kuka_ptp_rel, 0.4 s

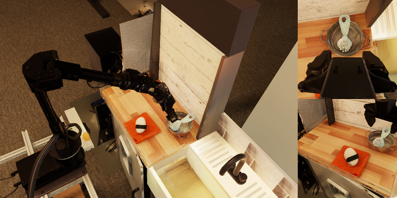R joints -13 1 29 2 36 -7, 328 -78 115, 42 -6 -90, -17 -99 -1, 55. Camera -3 -488 748, 35 57 -74, 85 -52 0

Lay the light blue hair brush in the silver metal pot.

END
